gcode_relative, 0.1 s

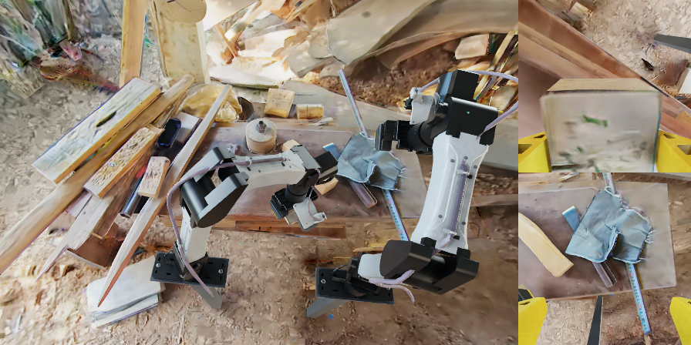R 277 -282 305, 46 -2 -89, -2 -100 2, 94. L 196 -45 59, 0 0 -100, -58 82 0, 67. Camera -179 33 893, 50 3 -86, 9 -100 2

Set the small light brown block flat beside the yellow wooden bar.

T2 G91 G1 X3.0 Y8.8 Z-2.3 A0.1 B0.1 C1.7 S26.0
